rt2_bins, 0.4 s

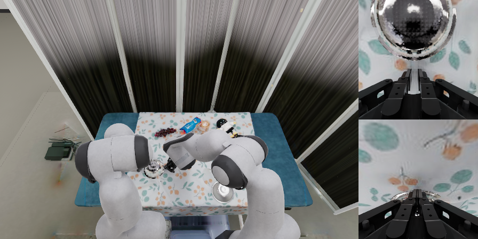R 391 177 28, -5 57 -82, -100 -8 0, 1. L 378 348 27, -2 8 -100, -100 -7 1, 12. Camera -102 68 1150, 62 4 -78, 7 -100 1

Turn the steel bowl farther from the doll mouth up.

0 127 130 126 128 128 128 255 128 126 122 123 127 129 218
